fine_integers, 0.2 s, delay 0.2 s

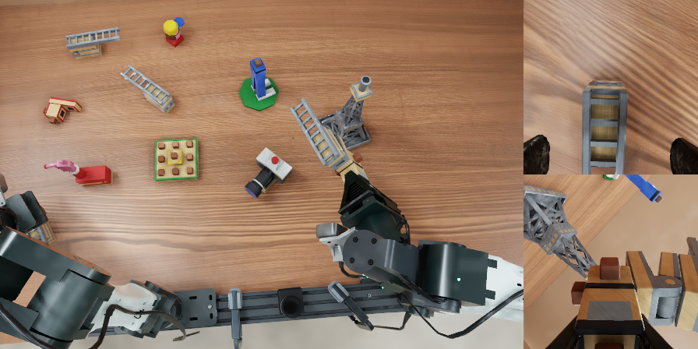R 188 -119 210, 91 14 -39, 20 68 71, 31. L 188 518 89, 23 12 -97, 47 -88 0, 64. Camera -4 50 883, 31 -1 -95, -7 -100 -1
18764,-11925,20996,7257,19032,6608,3089,18783,51837,8883,-29658,-7404,-3896,6446

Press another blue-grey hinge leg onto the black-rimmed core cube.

18751,-11907,20988,7272,19029,6622,1532,18995,52669,6992,-29694,-7108,-3814,6354
